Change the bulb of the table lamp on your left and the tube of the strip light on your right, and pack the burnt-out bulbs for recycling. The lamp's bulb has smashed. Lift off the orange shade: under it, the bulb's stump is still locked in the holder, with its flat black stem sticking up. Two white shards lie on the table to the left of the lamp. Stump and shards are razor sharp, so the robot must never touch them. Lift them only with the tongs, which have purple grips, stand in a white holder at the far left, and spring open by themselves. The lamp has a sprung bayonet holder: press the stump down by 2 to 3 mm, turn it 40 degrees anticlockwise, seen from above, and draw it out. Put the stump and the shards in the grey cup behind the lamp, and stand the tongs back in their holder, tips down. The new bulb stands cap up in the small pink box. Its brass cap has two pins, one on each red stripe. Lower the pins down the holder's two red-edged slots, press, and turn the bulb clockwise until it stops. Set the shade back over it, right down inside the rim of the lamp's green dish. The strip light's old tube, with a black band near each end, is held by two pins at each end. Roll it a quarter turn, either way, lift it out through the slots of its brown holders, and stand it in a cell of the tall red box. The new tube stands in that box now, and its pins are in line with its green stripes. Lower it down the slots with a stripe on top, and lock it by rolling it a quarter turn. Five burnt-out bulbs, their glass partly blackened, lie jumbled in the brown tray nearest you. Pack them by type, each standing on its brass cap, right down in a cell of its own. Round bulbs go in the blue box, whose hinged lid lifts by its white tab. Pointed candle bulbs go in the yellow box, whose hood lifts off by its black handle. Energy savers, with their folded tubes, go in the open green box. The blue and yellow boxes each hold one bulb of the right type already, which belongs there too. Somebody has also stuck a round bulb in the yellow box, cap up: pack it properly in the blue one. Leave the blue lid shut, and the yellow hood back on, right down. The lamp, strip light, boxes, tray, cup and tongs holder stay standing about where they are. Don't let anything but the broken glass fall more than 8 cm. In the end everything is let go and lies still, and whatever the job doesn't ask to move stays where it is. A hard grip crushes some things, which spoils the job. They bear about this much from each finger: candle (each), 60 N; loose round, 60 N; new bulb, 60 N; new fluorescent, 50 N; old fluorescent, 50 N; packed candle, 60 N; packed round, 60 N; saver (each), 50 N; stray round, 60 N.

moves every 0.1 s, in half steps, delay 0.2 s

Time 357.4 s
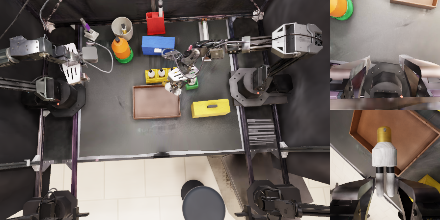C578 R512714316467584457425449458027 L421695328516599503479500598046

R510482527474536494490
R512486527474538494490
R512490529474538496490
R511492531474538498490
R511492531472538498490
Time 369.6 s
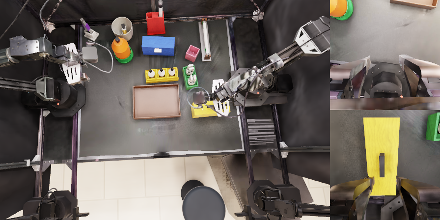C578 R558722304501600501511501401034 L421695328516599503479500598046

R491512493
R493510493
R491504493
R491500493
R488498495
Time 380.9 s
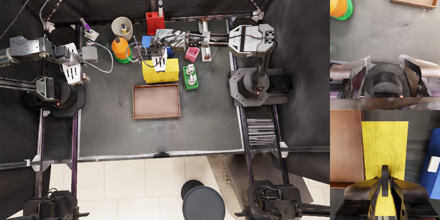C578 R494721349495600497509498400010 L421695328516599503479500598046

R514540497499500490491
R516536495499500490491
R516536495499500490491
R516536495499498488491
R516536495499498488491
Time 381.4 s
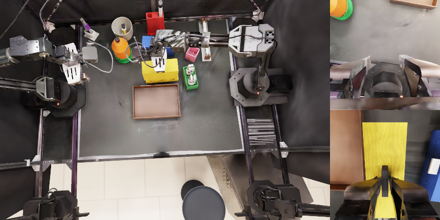C578 R493722349493600497509498400010 L421695328516599503479500598046

R512524497499500492491
R506510497
R502506498
R502506498
R502506498
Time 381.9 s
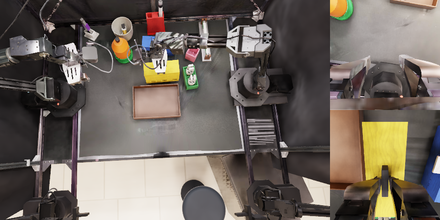C578 R495726349498600497509497400010 L421695328516599503479500598046

R502506498
R500504498
hold
hold
hold
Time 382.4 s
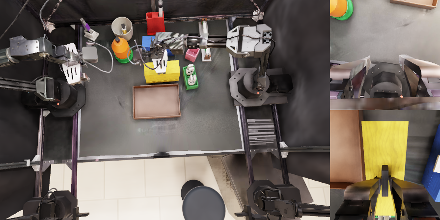C578 R496726349499600497509497400010 L421695328516599503479500598046

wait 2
R498500498500500500523
R498500498500498500523
R498496500500500502517
R498496502
R498496504
R498496504
R498496504
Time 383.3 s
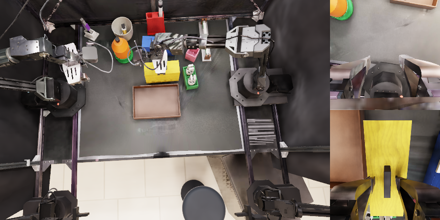C578 R496727348499600496509496400031 L421695328516599503479500598046

R495456506504500504500
R492418505503500508500
R510414501503500510500
R530422497503502510500
R555436493503506510500
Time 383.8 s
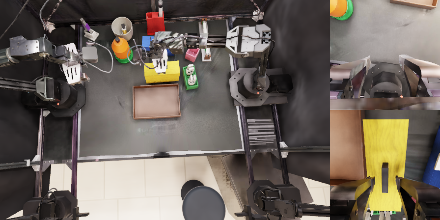C578 R497722348500600496509496400031 L421695328516599503479500598046

R571448490503506508500
R567452488503506508500
R569454488503504508500
R571456486503504508500
R573456486503504510500
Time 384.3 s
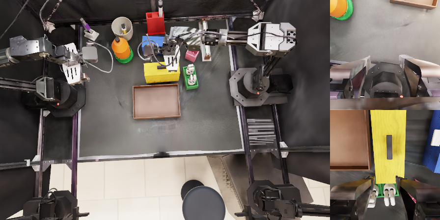C578 R510714347496600498504498400031 L421695328516599503479500598046

R576460484503506508500
R577462487503506508500
R575464486503506506500
R575464488503506506500
R577464487503504506500
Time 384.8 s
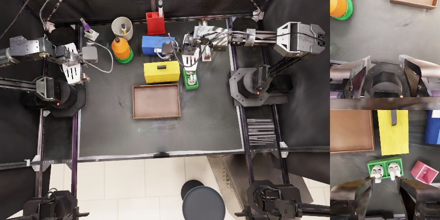C578 R527707344491600499499499400031 L421695328516599503479500598046

R577468487503504506500
R577468487503506506500
R577470489504506504500
R571472488502506504500
R551482490
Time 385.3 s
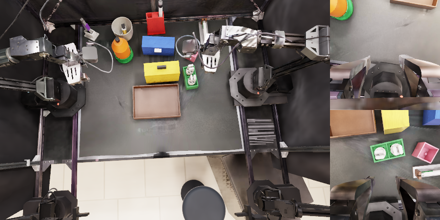C578 R544700341486599501494501400031 L421695328516599503479500598046

R541488491
R537490489500502498500
R535490491
R529492492
R523494494500502498500
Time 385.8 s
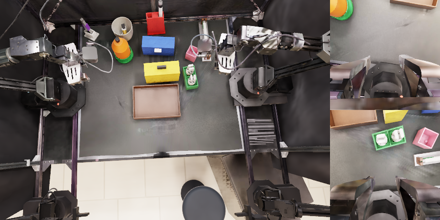C578 R554696338484599501492500400031 L421695328516599503479500598046

R519496494
R516498495
R516498495
R516498495500502498500
R514498497
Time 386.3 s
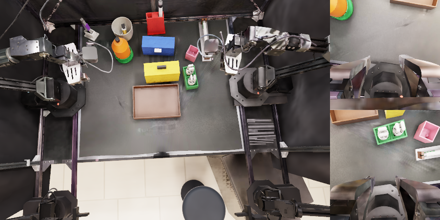C578 R559695337484599501491500400031 L421695328516599503479500598046

R508498499
hold
hold
hold
hold
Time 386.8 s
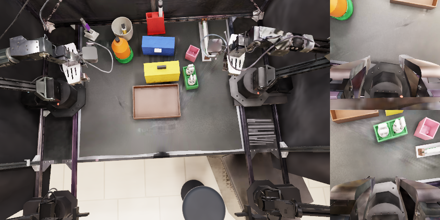C578 R561695337484599501490499401031 L421695328516599503479500598046

hold
hold
hold
hold
hold
hold
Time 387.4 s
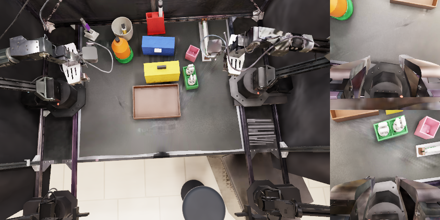C578 R561695337485599501490500401031 L421695328516599503479500598046

hold
hold
hold
hold
hold
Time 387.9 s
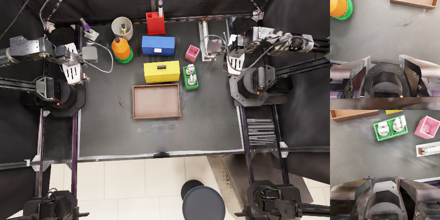C578 R561695337485599501490500401031 L421695328516599503479500598046

hold
hold
hold
hold
hold
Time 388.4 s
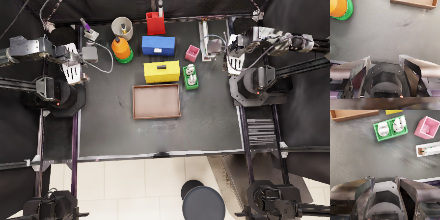C578 R561695337485599501490500401031 L421695328516599503479500598046

hold
hold
hold
hold
hold
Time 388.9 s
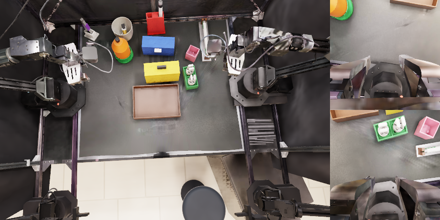C578 R561695337485599501490500401031 L421695328516599503479500598046

done
